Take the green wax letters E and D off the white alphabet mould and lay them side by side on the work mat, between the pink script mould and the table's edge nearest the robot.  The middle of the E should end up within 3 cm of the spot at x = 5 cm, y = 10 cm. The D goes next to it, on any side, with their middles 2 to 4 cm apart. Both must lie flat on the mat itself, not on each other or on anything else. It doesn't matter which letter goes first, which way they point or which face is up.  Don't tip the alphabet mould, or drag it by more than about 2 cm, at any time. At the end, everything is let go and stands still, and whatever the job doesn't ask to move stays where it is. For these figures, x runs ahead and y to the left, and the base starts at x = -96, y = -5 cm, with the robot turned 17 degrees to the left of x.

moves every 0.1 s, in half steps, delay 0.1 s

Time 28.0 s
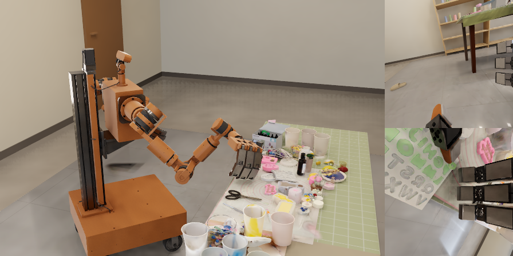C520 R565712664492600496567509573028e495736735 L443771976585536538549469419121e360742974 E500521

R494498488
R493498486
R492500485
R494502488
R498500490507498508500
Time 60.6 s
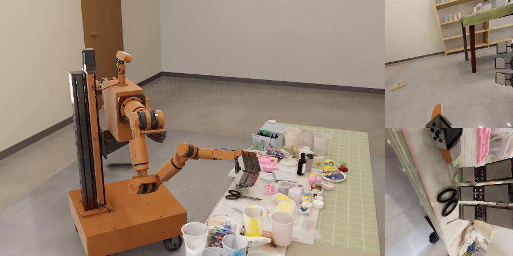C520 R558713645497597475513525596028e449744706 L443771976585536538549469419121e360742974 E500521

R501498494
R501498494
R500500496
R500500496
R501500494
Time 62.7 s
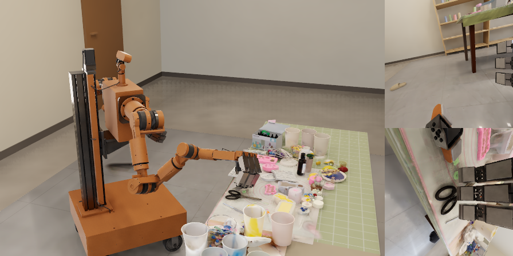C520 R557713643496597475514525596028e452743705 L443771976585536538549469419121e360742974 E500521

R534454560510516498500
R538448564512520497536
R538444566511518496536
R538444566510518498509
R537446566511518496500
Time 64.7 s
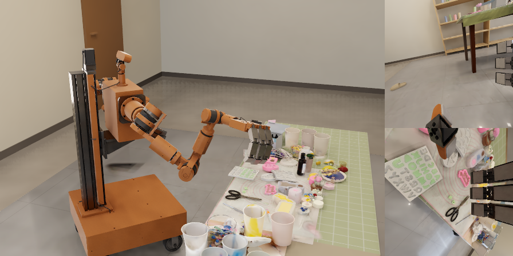C520 R573691672493600493540509591063e501730734 L443771976585536538549469419121e360742974 E500521

hold
hold
hold
hold
hold
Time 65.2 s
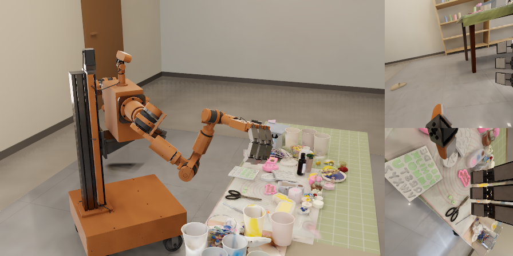C520 R573691672493600493540509591063e501730734 L443771976585536538549469419121e360742974 E500521

done
